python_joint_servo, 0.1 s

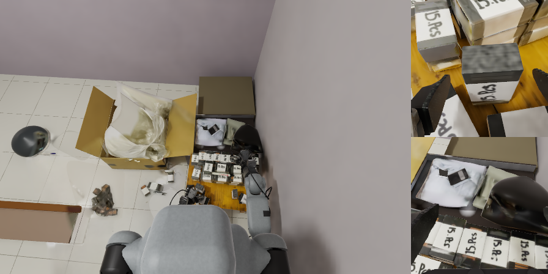R joints -72 81 31 100 4 -35 -10, 534 -219 250, 79 11 -61, 14 -99 1, 100. L joints 79 -73 4 -81 -13 6 -4, 343 28 66, 65 -37 -66, -44 -90 7, 79. Camera 47 -34 1469, 43 2 -90, 1 -100 -1
right.servo_j([-1.248, 1.408, 0.549, 1.742, 0.063, -0.605, -0.169])
right.gripper.move(0.100)
left.servo_j([1.374, -1.277, 0.063, -1.416, -0.222, 0.098, -0.068])
left.gripper.move(0.079)

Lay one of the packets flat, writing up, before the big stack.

left.servo_j([1.373, -1.274, 0.063, -1.416, -0.221, 0.098, -0.061])
left.gripper.move(0.038)
